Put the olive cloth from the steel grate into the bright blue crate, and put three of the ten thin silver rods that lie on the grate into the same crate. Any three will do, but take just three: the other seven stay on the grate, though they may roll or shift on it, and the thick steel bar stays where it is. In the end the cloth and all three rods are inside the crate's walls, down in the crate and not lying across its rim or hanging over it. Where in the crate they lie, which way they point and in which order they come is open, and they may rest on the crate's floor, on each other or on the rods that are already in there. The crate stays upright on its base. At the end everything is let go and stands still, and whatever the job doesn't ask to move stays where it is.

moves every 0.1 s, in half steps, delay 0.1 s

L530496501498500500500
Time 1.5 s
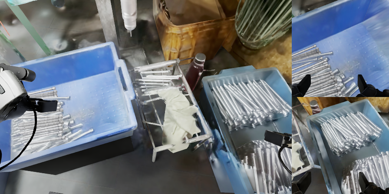C564 R598639286506588547598504480088e560591140 L420640314508588546598500482089e416590164

L561494501494498499500
L607488502490496497500
L629486503488496497500
L645484501488496497500
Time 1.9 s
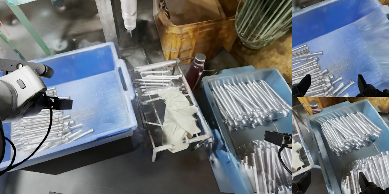C564 R598639286506588547598504480088e560591140 L439638314509591541599497484089e416585168

L643484502486496498500
L639482502486496498500
L643482504486496498500
L645484501488496497500
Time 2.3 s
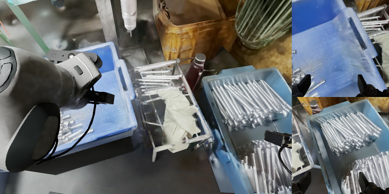C564 R598639286506588547598504480088e560591140 L465636314510594533599495487089e418577178

L643484502488496497500
L641490504486494498500
L642498506484494500500
L638524510482494502500
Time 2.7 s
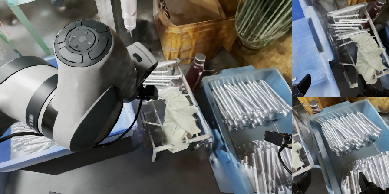C564 R598639286506588547598504480088e560591140 L499634313511597523599491491089e425567198

L632542513480494504500
L617572517479492508500
L605586520479492510500
L581590519481494510500
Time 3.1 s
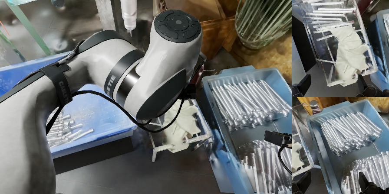C564 R598639286506588547598504480088e560591140 L523648315505600509600495497089e433564226

L562582517485494508500
L536556514491496507500
L527536507495498507500
L510510503
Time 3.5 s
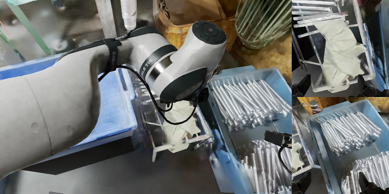C564 R598639286506588547598504480088e560591140 L533662318500600500600500500089e436567249

hold
hold
hold
hold
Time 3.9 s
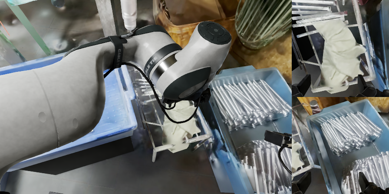C564 R598639286506588547598504480088e560591140 L533662318500600500600500501089e437568252

hold
L502526502500498500460
L504550504500494500460
L511582505500492498460
L511594507500492498464
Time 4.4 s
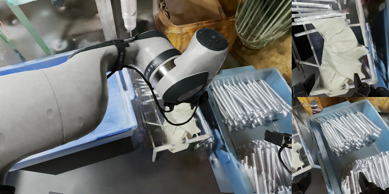C564 R598639286506588547598504480088e560591140 L534668318499600499600501503072e437569254

L507580507502494500473
L507560505502496500482
L504538504502498500491
L502532502
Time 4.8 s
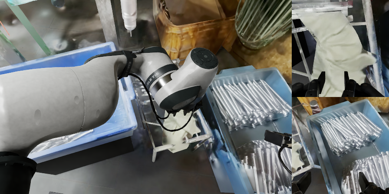C564 R598639286506588547598504480088e560591140 L535684319499600500600501507040e439573261

L502526502
L502518502
L502508502500500498460
L502506502500500498460
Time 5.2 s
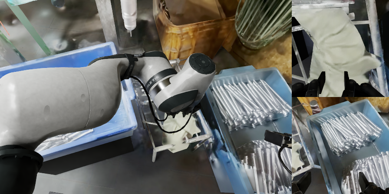C564 R598639286506588547598504480088e560591140 L535688319500600500600500507037e440574263

L502506500500500500463
L500506500500500500472
L500506498500500500482
L500506500498500500489
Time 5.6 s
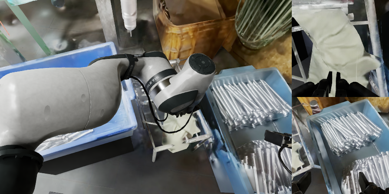C564 R598639286506588547598504480088e560591140 L535688319500600500600500507012e440574263

L500506500498500500489
L500504500498500500489
hold
hold
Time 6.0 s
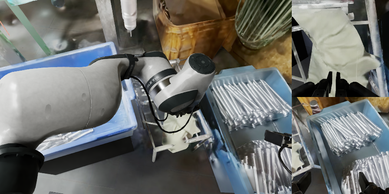C564 R598639286506588547598504480088e560591140 L535688319500600500600500507012e440574263

hold
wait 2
L500472498502504500490
L500440496504508498490
L499386494510514497490
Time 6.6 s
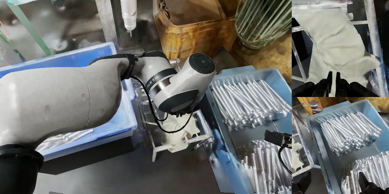C564 R598639286506588547598504480088e560591140 L535686319500600500600500505011e439573261

L497356492512518497490
L497348490510518497490
L497352490507520495490
L497354494509520495490
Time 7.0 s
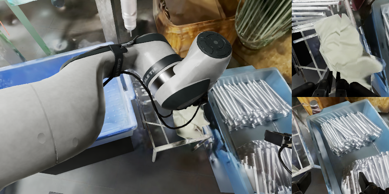C564 R598639286506588547598504480088e560591140 L535655318504600509599497490011e436566243

L497352490510520497490
L480354486510524499490
L465358490508526499490
L428376490508530499490
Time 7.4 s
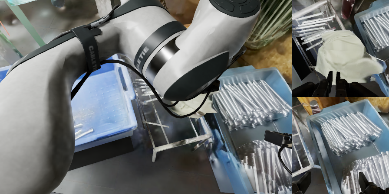C564 R598639286506588547598504480088e560591140 L531625317508598516596497473011e433563229

L410390484508534503490
L382424485507534505490
L369450485505534507490
R480502522496510504460 L359480486503534508490
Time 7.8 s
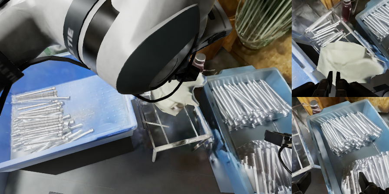C564 R598639286506588547598504480088e560589142 L508607315508598519586503450011e428564211

R459502545493520509460 L359490486503532508490
R429504581487532512460 L361494484503530508490
R417502598486542516460 L360494488503530508490
R409504605484544516461 L358502488503532510490
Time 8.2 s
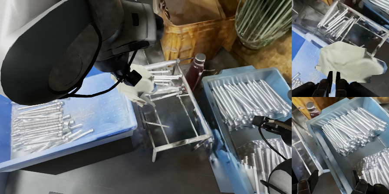C564 R588640296507591540592509462062e560580152 L482606314506598519574508434011e422566198

R411506605484544518471 L359512486503532510490
R415516598484546516480 L376542488501532508490
R413524599483546514489 L388566491499532508490
R414538594483546514500 L425598495497528506490
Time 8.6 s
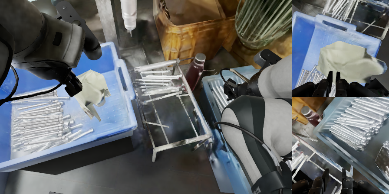C564 R567644320507596526570514430027e560565184 L450614311504598517553513416011e414571188

R416544594483546514500 L451610496497522506490
R422556590485544510500 L480618498496518504490
R422564588485544508500 L490620501496516502490
R425576581485544508500 L500620500496514502490
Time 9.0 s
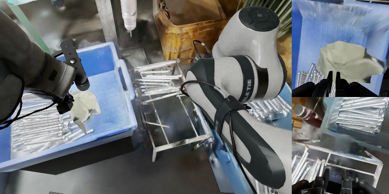C564 R549656338504599513541510409027e563564213 L444639310502599512540510409011e411571187

R431580580485542508500 L502622502494514503490
R440576569487536506500 L502610504496512502490
R444568559488530503500 L501600506496510502490
R462544539492522501500 L500570502498508502490
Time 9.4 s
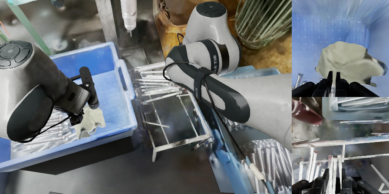C564 R537671351501600503517503401027e568569236 L444661310501600508533507406011e411569191

R475528527494516501500 L502544502500506500490
R491510511498508500500 L500512504
R498502504
L502496502
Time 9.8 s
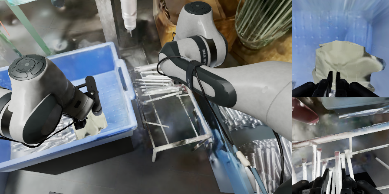C564 R533677355500600500507500400027e569574246 L444669310501600507530506405011e411568195

L502496502
L500496502
L500496502
hold
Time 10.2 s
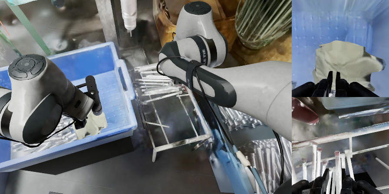C564 R533677355500600500507500400027e569574246 L444669311501600507529506405011e411568195

hold
hold
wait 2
R500520500 L500500498498500500534
R500542500 L500500500498500500534
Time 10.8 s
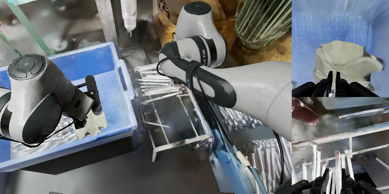C564 R533677355500600500507500400027e569575246 L444669311501600507530506405012e411568194

R500554500 L498468502502496500532
R500546502 L496438502504494500523
R500530502 L484390498506488497515
R498526502 L475368495508484497506
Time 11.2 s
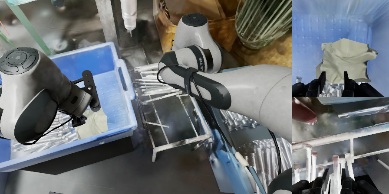C564 R533686355500600500507500400027e569576248 L443660311502600509533508406042e410570191

R498522502 L440376489515482494540
R500516502 L411396480519480494540
R500508502500500500472 L376442470523482491540
R498504500500500500472 L363468465525484491532
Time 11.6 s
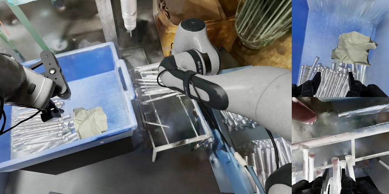C564 R533690355500600500507500400026e569577250 L429635309504597522547518414061e410579175

R498504500500500500475 L376492470523486491523
R500502502500500500485 L393494476521488492515
R500502502500500500491 L430496486514492496506
R500502502500500500491 L451498492508494497500
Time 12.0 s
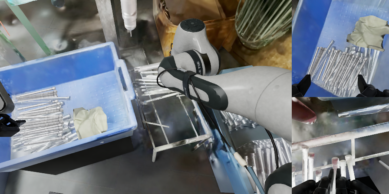C564 R533690355500600500507500400009e569577250 L403632303506592539558528423089e412594160

R500502502500500500491 L482500498
L492500501
hold
hold
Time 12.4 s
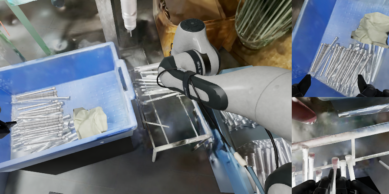C564 R533690355500600500508500400009e569577250 L400632302506591540559529425089e413596159

hold
hold
hold
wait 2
R500472500
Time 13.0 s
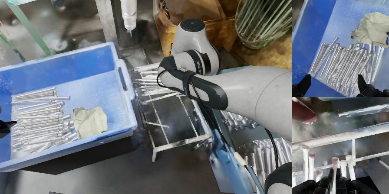C564 R533690355500600500507500400009e569577249 L400632302506592540559529424089e413596159

R500442498
R503394492504496502491
R506368481508492503491
R509358475512490503491
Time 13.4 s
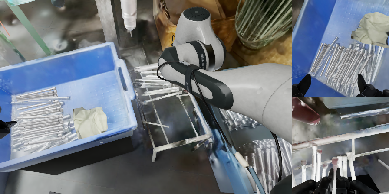C564 R533673356500600505510504401009e568573242 L400632302506592540559529424089e413596159

R511360473514490502491
R493364471515490504491
R480364466515490504491
R431400462510490501491
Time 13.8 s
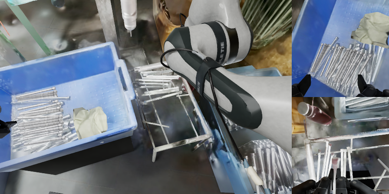C564 R533644351497599516517516403009e565566226 L400632302506592540559529424089e413596159

R394430458508490499491
R362474459504492500491
R369490463504496500491
R369498465502496500491
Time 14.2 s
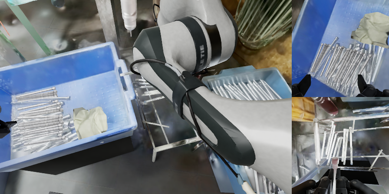C564 R511635344497598520522520405009e561564220 L400632302506592540559529424089e413596159

R361498468502494498491
R363496467
R365496465502496498491
R368502469
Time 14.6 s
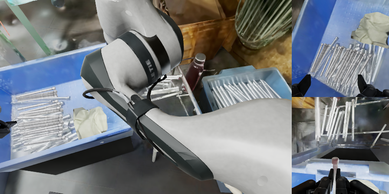C564 R479636336496598521526522406009e556567228 L400632302506592540559529424089e413596159

R368508473502496498491
R387542495498496496491
R405572515
R444598539496498498491
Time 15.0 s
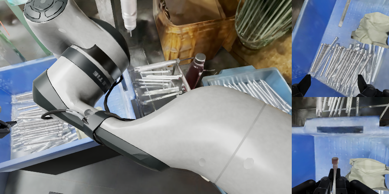C564 R455645334498598520529520406009e549575241 L400632302506592540559529424089e413596159

R465602548498498498491
R485596546496500498491
R484596540
R488586521
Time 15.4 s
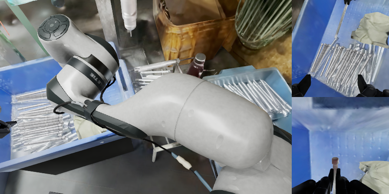C564 R450669344499598517529517406009e543586253 L400632302506592540559529424089e413596159

R495580509
R500552498
R500536498
R500510498
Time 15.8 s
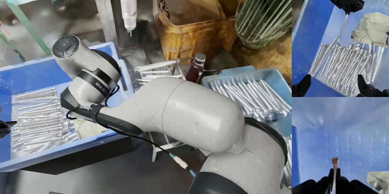C564 R449683345499598518529518406008e540591257 L400632302506592540559529424089e413596159

R500496496
R500490498
R500490498
R500492496
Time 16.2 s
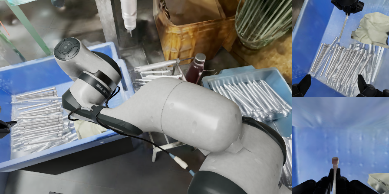C564 R449684345498598518529518406009e540591257 L400632302506592540559529424089e413596159

R500492496
R500494496
hold
hold
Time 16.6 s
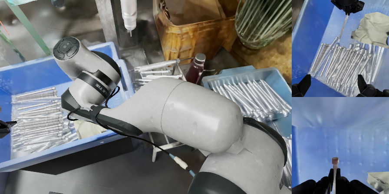C564 R449683345498598518529518406008e540591257 L400632302506592540559529424089e413596159

hold
hold
R500500500500500498524
R502500500500500498524
R500470502500500498524
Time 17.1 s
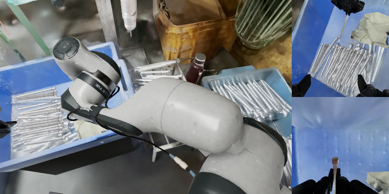C564 R449683344499598518529517406013e540590257 L400632302506592540559529424089e413596159

R500442502500500500515
R506400483500500500505
R510380465
R522372447502500502500
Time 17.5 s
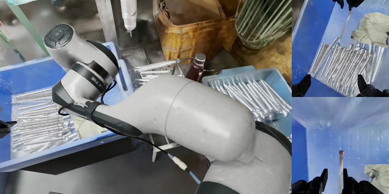C564 R450664342499598519529519406032e543584250 L400632302506592540559529424089e413596159

R530376442504500502500
R569400456504502502500
R597414471
R629456503498504502500
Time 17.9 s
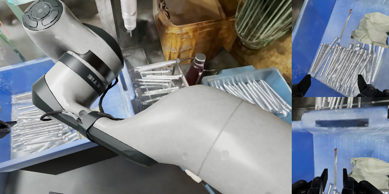C564 R462641333498598522528521406032e550572236 L400632302506592540559529424089e413596159

R635484521496504504500
R636510531496504502500
R637508533496504502500
R634504529
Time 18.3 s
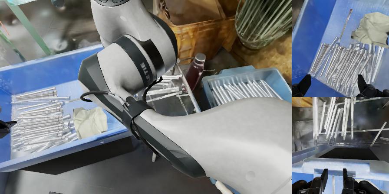C564 R491639339498598519524519405032e558566225 L400632302506592540559529424089e413596159

R634504531498504502500
R631522539494508503500
R622538546492510501500
R600566561490512501500
